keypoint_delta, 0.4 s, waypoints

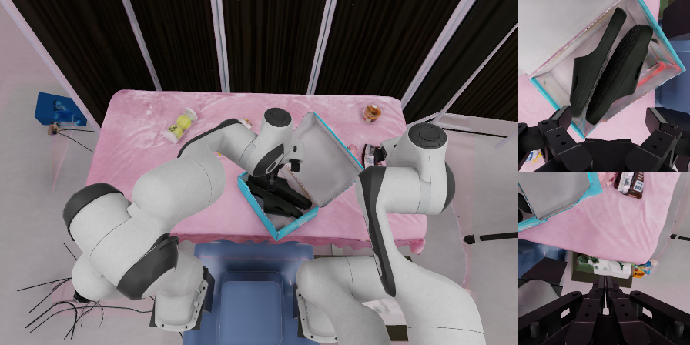R 387 838 363, 17 98 5, 96 -18 22, 1. L 49 966 481, -1 100 -1, -8 -1 -100, 85. Camera 1199, 0 89 46, 100 -1 0

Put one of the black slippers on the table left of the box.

R500500500504500501496502499 L552607439464500512539499491
